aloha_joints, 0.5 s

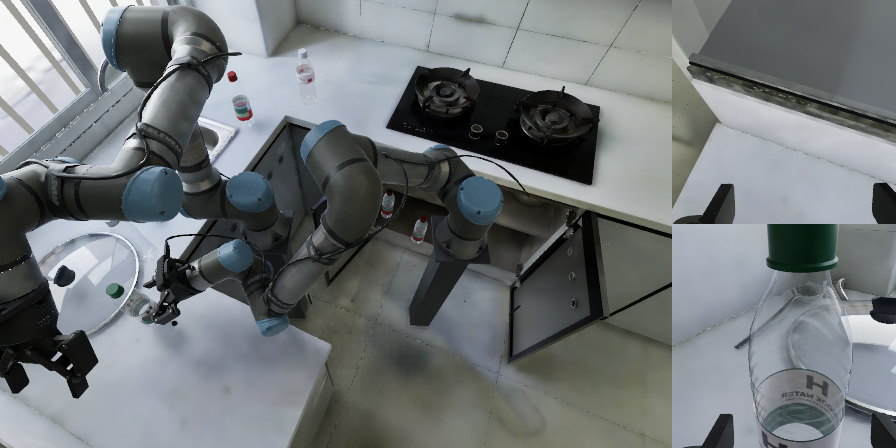R joints 30 -145 -84 24 80 5, -290 552 841, -29 87 -39, 95 31 0, 88. L joints 90 -77 -100 -59 91 0, -530 435 1175, -57 0 -82, 0 100 0, 87. Camera -563 1 1723, 52 7 -85, 7 -100 -4
[1.571, -1.344, -1.749, -1.032, 1.582, 0.000, 1.00, 0.522, -2.525, -1.463, 0.412, 1.399, 0.086, 1.00]

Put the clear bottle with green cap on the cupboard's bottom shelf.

[1.571, -1.344, -1.749, -1.032, 1.582, 0.000, 1.00, 0.514, -2.579, -1.360, 0.362, 1.407, 0.082, 1.00]
